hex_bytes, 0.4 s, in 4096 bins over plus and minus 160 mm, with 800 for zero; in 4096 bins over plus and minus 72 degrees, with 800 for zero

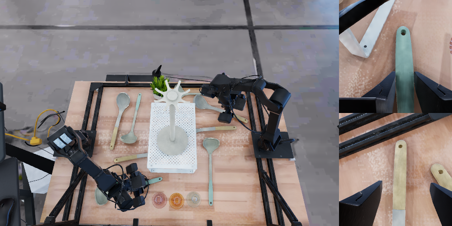R 319 954 443, 53 84 -13, -40 12 -91, 51. L -124 1023 102, 67 72 20, 27 1 -96, 19. Camera 1034, -1 91 42, 100 1 0

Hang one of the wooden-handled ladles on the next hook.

77D7DF93F81180380187397781D6E07F383481EF7E
